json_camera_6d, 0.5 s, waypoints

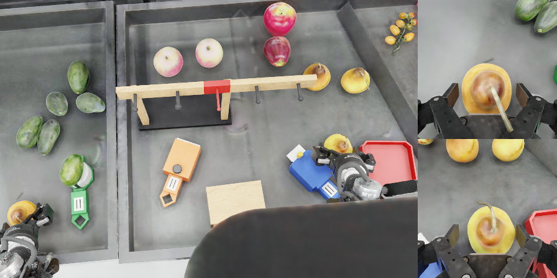R 341 23 1062, 8 -38 92, 99 13 -4, 87. L -471 195 1014, -36 -27 89, 84 -52 18, 87. Camera 1053, 0 -33 -94
{"right": {"position": [0.341, 0.023, 1.062], "rotation": [0.103, -0.918, -0.384, 0.991, 0.126, -0.036], "gripper": 0.087}, "left": {"position": [-0.471, 0.195, 1.014], "rotation": [-0.411, -0.812, -0.414, 0.837, -0.516, 0.180], "gripper": 0.087}}

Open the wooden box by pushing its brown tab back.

{"right": {"position": [0.326, 0.055, 1.014], "rotation": [-0.027, -0.939, -0.343, 1.000, -0.030, 0.001], "gripper": 0.087}, "left": {"position": [-0.471, 0.195, 1.014], "rotation": [-0.412, -0.812, -0.414, 0.837, -0.517, 0.182], "gripper": 0.087}}
